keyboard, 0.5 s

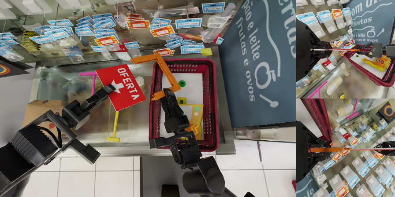R -7 592 168, -28 6 96, 54 -81 21, 16. L -188 461 148, 49 51 71, -55 81 -21, 5. Camera 882, -13 96 24, 99 13 0

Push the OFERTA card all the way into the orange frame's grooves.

R> x16 L> d15 f17 w12 x5
